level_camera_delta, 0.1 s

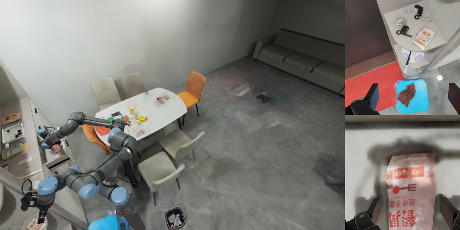R -1394 1657 1122, 1 100 0, 80 -1 60, 79. L -730 1044 273, -47 87 -15, -27 2 96, 88. Camera 1470, 0 70 71, 100 0 0

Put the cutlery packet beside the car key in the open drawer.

R500500500500500500501
